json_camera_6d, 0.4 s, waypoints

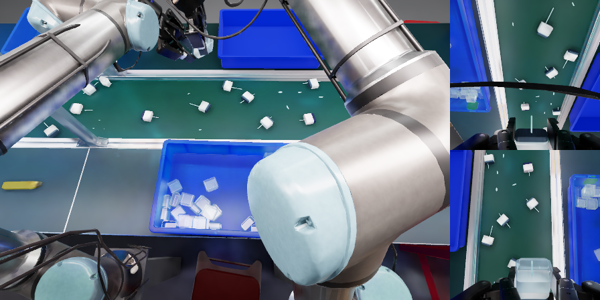R -55 -276 590, 18 40 90, -2 91 -41, 44. L -94 -266 613, 65 32 69, 1 -91 42, 43. Camera 765, -1 -41 -91
{"right": {"position": [-0.055, -0.276, 0.590], "rotation": [0.983, -0.061, -0.175, -0.016, 0.913, -0.408], "gripper": 0.044}, "left": {"position": [-0.094, -0.266, 0.613], "rotation": [-0.764, 0.264, 0.589, 0.006, -0.910, 0.415], "gripper": 0.043}}

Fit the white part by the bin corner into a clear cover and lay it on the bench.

{"right": {"position": [-0.057, -0.275, 0.590], "rotation": [0.984, -0.060, -0.170, -0.015, 0.912, -0.410], "gripper": 0.003}, "left": {"position": [-0.083, -0.270, 0.604], "rotation": [-0.758, 0.260, 0.598, 0.011, -0.912, 0.410], "gripper": 0.003}}
